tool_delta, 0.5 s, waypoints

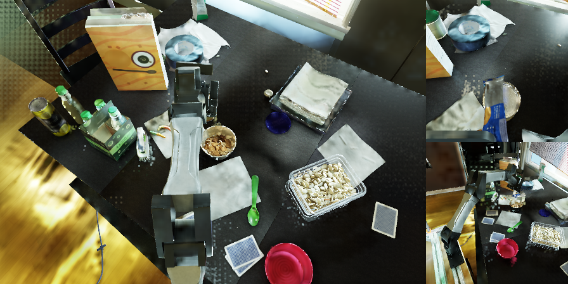R -55 673 503, 7 62 78, 100 2 -10, 69. Camera 805, -1 87 49, 100 1 0

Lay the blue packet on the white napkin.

R479500508499493499501
